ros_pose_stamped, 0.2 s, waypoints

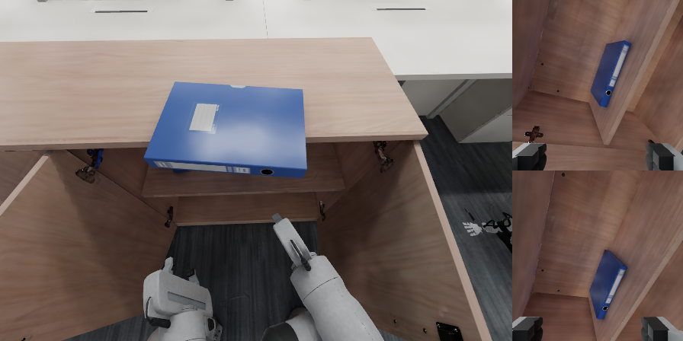R 329 -85 752, 87 36 -35, -22 -35 -91, 71. L 246 171 696, 90 26 -34, -24 -35 -90, 71. Camera 221 -11 1248, 48 -3 -88, -4 -100 1
right_pose: {position: {x: 0.3289, y: -0.0851, z: 0.7524}, orientation: {x: -0.732, y: 0.370, z: -0.371, w: 0.435}}
right_gripper: {position: 0.0710}
left_pose: {position: {x: 0.2463, y: 0.1712, z: 0.6963}, orientation: {x: -0.716, y: 0.399, z: -0.404, w: 0.406}}
left_gripper: {position: 0.0714}

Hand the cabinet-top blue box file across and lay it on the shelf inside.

right_pose: {position: {x: 0.3355, y: -0.0707, z: 0.7999}, orientation: {x: -0.678, y: 0.401, z: -0.402, w: 0.467}}
right_gripper: {position: 0.0732}
left_pose: {position: {x: 0.2377, y: 0.1660, z: 0.7370}, orientation: {x: -0.657, y: 0.433, z: -0.436, w: 0.437}}
left_gripper: {position: 0.0731}
